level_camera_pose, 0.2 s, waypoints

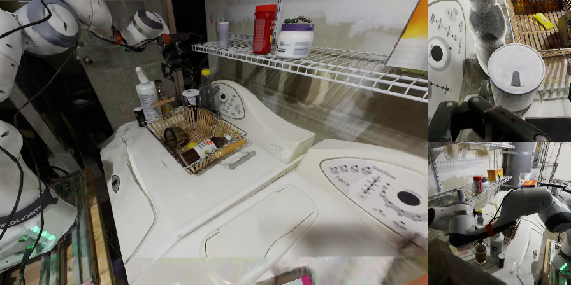R -155 262 823, 38 71 -60, -85 2 -52, 88. Camera 437, -3 60 80, 100 4 0
R461565456538571440415502448088

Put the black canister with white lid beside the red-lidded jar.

R463568456538571441415503448088
